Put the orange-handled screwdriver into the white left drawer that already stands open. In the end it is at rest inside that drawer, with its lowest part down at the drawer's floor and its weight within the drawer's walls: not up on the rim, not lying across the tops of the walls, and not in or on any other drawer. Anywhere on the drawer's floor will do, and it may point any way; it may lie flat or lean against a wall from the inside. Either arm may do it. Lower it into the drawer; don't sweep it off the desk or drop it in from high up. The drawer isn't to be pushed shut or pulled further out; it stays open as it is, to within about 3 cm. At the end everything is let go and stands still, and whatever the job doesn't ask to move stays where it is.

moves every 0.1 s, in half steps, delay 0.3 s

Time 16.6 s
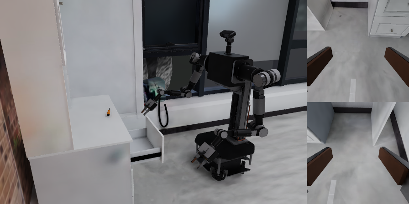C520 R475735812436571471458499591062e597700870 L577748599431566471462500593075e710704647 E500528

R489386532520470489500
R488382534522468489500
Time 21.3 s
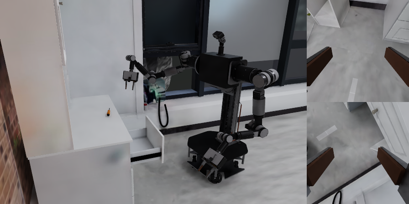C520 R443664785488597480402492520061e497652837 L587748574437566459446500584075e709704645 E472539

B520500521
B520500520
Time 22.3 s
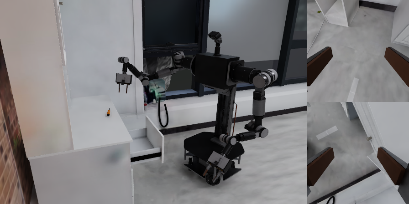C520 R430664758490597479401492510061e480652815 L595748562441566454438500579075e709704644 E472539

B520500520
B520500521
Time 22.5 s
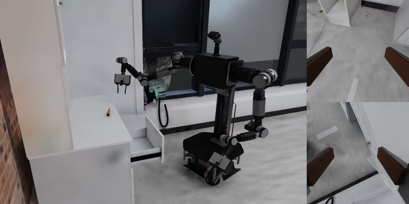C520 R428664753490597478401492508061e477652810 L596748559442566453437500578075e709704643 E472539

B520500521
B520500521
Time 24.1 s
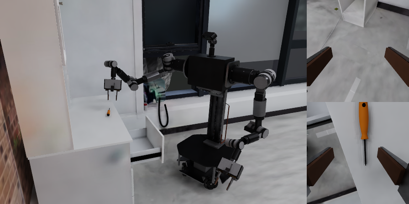C520 R416664709493597477401492494061e456652773 L610748542450566445426500568075e709704641 E472539

B516500515
B510501510
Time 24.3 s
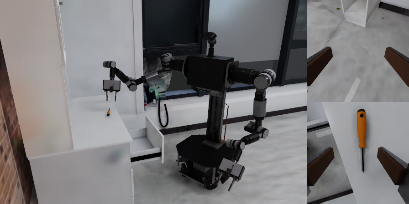C520 R414664703494597477401492492061e453652768 L611748540451566444425500566075e709704641 E472539

B506501506
hold
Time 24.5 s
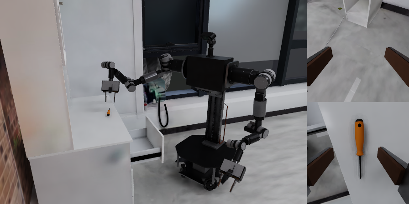C520 R413664697494597477401492490061e451652763 L613748538452566443424500565075e709704641 E472539

hold
hold
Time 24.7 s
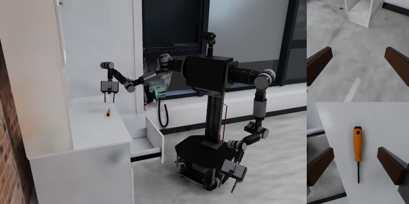C520 R413664695495597477401492490061e450652761 L614748537452566442423500564075e709704641 E472539

hold
hold
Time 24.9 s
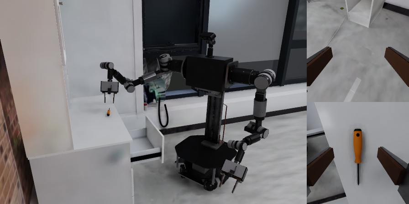C520 R413664695495597477401492489061e450652761 L615748537452566442423500564075e710704641 E472539

R497514501501500498500
R494528500502500496500
R491548501505500493500
R488566502508500490500
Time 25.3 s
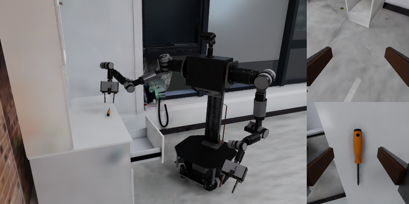C520 R413666695495597477401492489061e450652761 L615748537452566442423500564075e710704641 E472539

R491554501508500492500
R494536500505500493500e512508488
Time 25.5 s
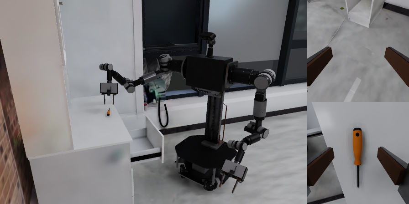C520 R411673695498598479401496489061e451654761 L615748537452566442423500564075e710704641 E472539

R497516501e510506487
R501502498
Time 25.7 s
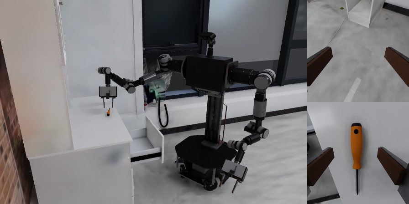C520 R410678695501598482401499489061e452654760 L615748537452566442423500564075e710704641 E472539

hold
hold
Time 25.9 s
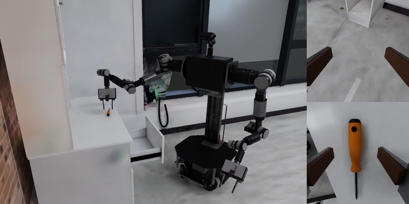C520 R410679695502598482401500489061e452655760 L615748537452566442423500564075e710704641 E472539

hold
R501514498
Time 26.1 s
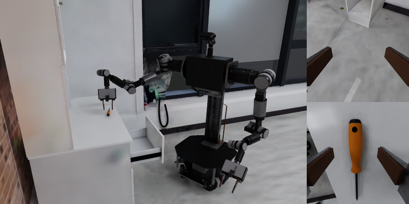C520 R410679695502598482401500489061e453655760 L615748537452566442423500564075e710704641 E472539

R502528496
R502530496
R502528496500498500500
R502528496
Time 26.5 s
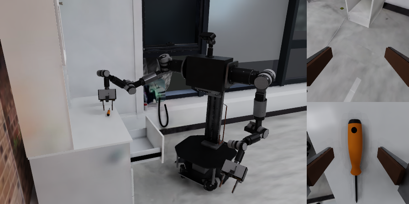C520 R410682694502598482401500489061e453656760 L615748537452566442423500564075e710704641 E472539

R502526496
R501514498e510510491
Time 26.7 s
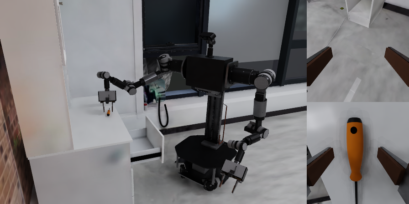C520 R410686694502598482401500488061e454658761 L615748537452566442423500564075e710704641 E472539

Re508504490
hold
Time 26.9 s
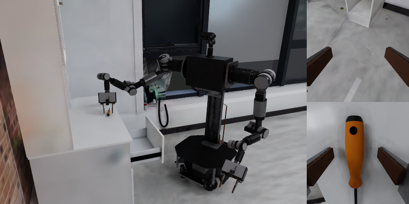C520 R410689693502598482401500488061e455659760 L615748537452566442423500564075e710704641 E472539

hold
hold
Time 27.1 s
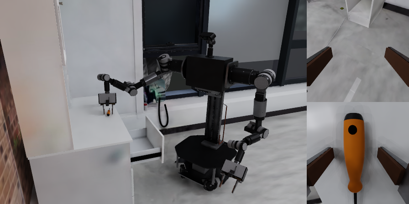C520 R410689693502598482401500488061e456660760 L615748537452566442423500564075e710704641 E472539

hold
hold
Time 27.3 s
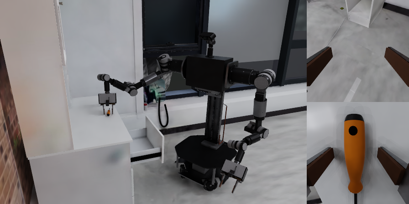C520 R410689693502598482401500488061e456660760 L615748537452566442423500564075e710704641 E472539

R500500500500500500460
R500500500500500500460
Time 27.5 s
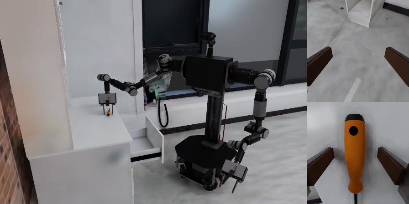C520 R410689693502598482401500488061e456660760 L615748537452566442423500564075e710704641 E472539

R500498500500500500462
R500498500500500500474
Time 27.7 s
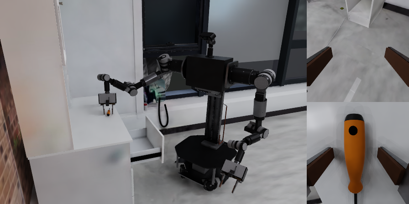C520 R410689693502598482401500488038e456660760 L615748537452566442423500564075e710704641 E472539

R500500500500500500475
R500500500500500500475
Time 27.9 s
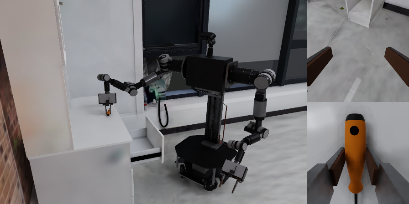C520 R410689693502598482401500488026e456660760 L615748537452566442423500564075e710704641 E472539

hold
R503484497
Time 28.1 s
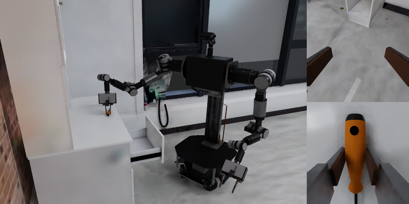C520 R410688693502598482401500488025e456659759 L615748537452566442423500564075e710704641 E472539

R506470496
R520454484
R535442473
R561458452
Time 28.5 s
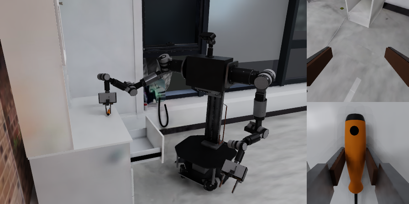C520 R411686693502598482401500488025e455658758 L615748537452566442423500564075e709704641 E472539

R583476435
R594490430
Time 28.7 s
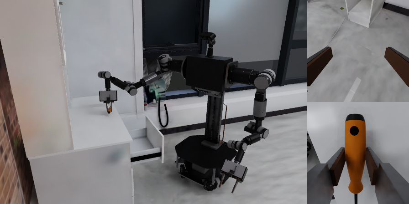C520 R415679690502598483401500488025e456657755 L614748537452566442423500564075e709704641 E472539

R594498429500498500490e557516435
R597502427e562514433
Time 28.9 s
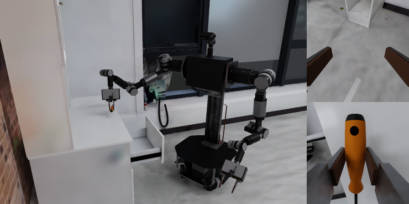C520 R427677681502598482401500489025e460657748 L614748537452566442423500564075e709704641 E472539

R600500426
R596500429
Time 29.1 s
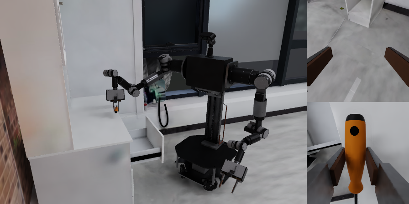C520 R437677674502598483401500488025e466659741 L614748537452566442423500564075e709704641 E472539

R596500429
R596500429500498500490
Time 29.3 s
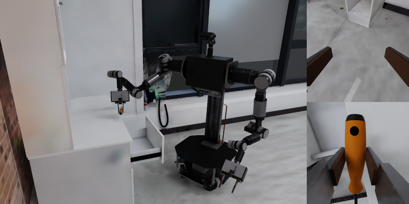C520 R448677666502598483401500488025e472660734 L614748537452566442423500564075e709704641 E472539

R596500429
R581508440
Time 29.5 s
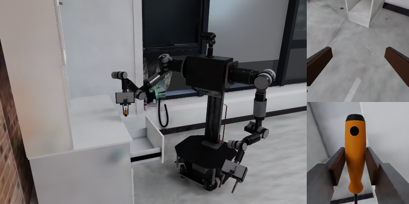C520 R458677658502598483401500488025e479660728 L614748537452566442423500564075e709704641 E472539

R566516451e558504465
R543522470e548508479
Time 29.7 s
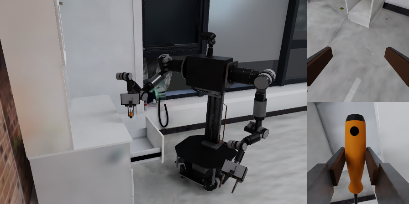C520 R466677652502598483401500487025e483660725 L614748537452566442423500564075e709704641 E472539

R526524485
R511514494
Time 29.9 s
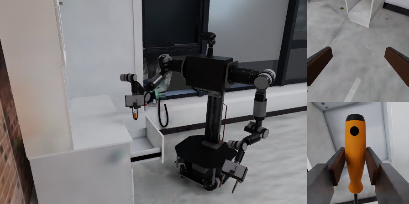C520 R474679645502598483401500487025e490660720 L615748537452566442423500564075e710704641 E472539

R503504499
hold
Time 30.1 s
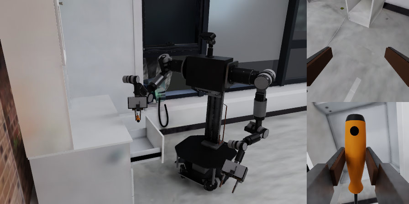C520 R476681644502598482401500487025e492661719 L615748537452566442423500564075e710704641 E472539

hold
R500514500
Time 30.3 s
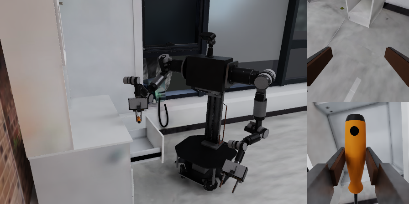C520 R477682644502598483401500487025e493661719 L615748537452566442423500564075e710704641 E472539

R500528500
R501556503
R501578503
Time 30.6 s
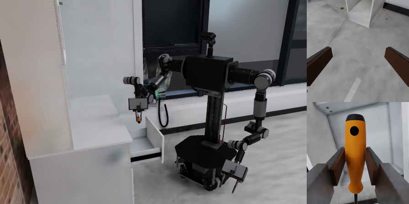C520 R477683644502598482401500487025e493662720 L615748537452566442423500564075e710704641 E472539

R501588503
R501594503
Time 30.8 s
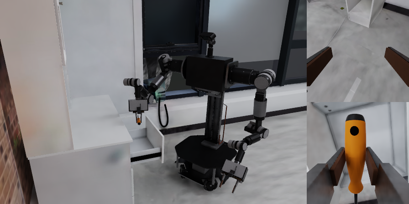C520 R477689644502598482401500487025e494665722 L615748537452566442423500564075e710704641 E472539

R501596503
R500596504
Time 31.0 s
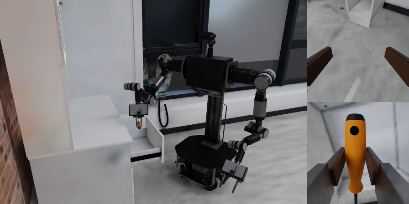C520 R477701643502598482401500487025e497671726 L615748537452566442423500564075e710704641 E472539

R500596504
R501596503
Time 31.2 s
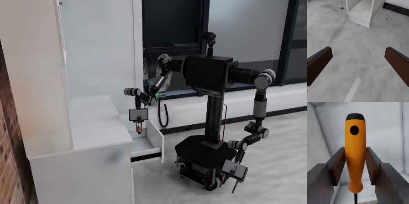C520 R477712643502598482401500487025e498675729 L615748537452566442423500564075e710704641 E472539

R501584503
R502572505
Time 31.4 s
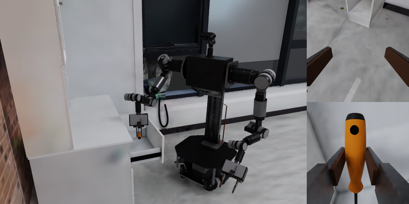C520 R476722643502598482401500487025e500678732 L615748537452566442423500564075e710704641 E472539

R500550504
R501532503
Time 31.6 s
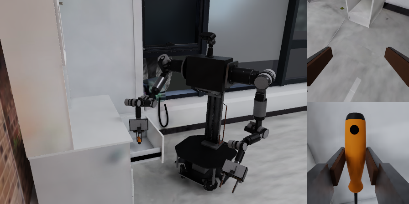C520 R476729644502598482401500487025e501679733 L615748537452566442423500564075e710704641 E472539

R500524500
R500520500
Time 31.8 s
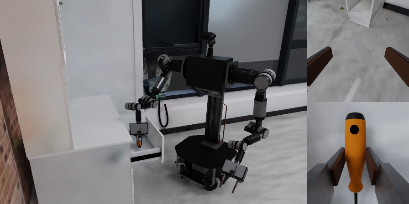C520 R477735644502598482401500487025e502681734 L615748537452566442423500564075e710704641 E472539

R500510500
hold
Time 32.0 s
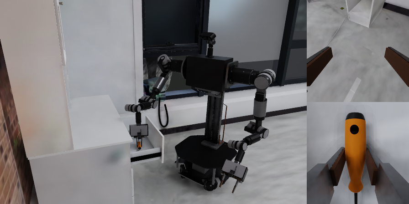C520 R476739644502598482401500487025e502681735 L615748537452566442423500564075e710704641 E472539

hold
hold
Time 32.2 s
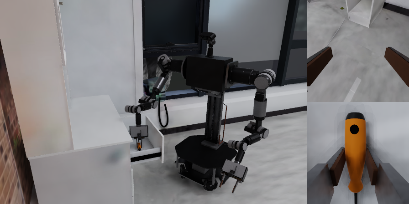C520 R476739644502598483401500487025e502681735 L615748537452566442423500564075e710704641 E472539

R500500500502498501525
R500500500502498501525
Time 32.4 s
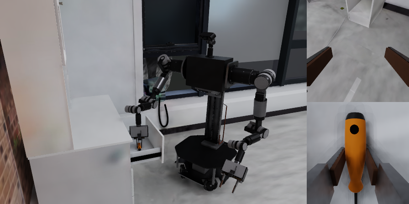C520 R476740644502599483401500487030e502681735 L615748537452566442423500564075e710704641 E472539

R500498500499500502515
hold
hold
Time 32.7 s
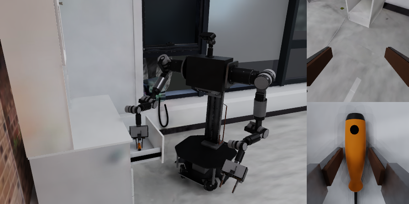C520 R476740644502599483401500486049e502681735 L615748537452566442423500564075e710704641 E472539

hold
R500482500
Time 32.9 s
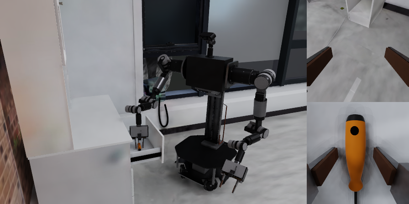C520 R477739644502599483401499486049e503681735 L615748537452566442423500564075e710704641 E472539

R500466500
R501438498
R501414498
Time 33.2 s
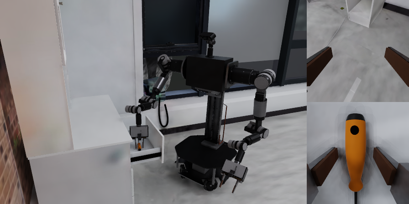C520 R477737644502599483401499486049e502681735 L615748537452566442423500564075e710704641 E472539

R499398497
R499386497
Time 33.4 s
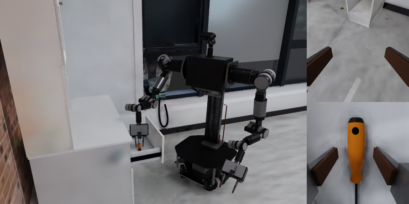C520 R477732644502599484401500486049e502680734 L615748537452566442423500564075e710704641 E472539

R498384495
R498384495
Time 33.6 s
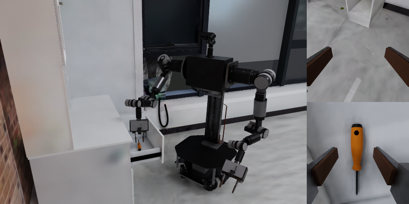C520 R477721645502599484401500486049e500677731 L615748537452566442423500564075e710704641 E472539

R499394497
R499404497
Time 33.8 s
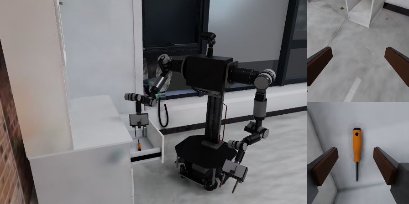C520 R477705644502599484401500486049e497672727 L615748537452566442423500564075e710704641 E472539

R500430496
R500454496
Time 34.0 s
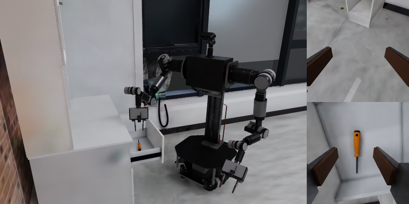C520 R477694644502599484401500486049e495667723 L615748537452566442423500564075e710704641 E472539

R500478500
R500494500
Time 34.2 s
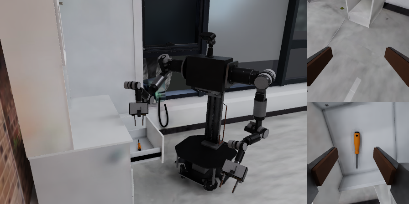C520 R477688644502599483401499486049e494665721 L615748537452566442423500564075e710704641 E472539

hold
hold
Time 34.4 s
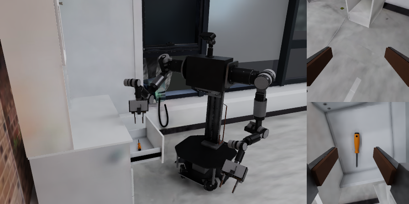C520 R477685644502599483401499486049e494663720 L615748537452566442423500564075e710704641 E472539

hold
hold
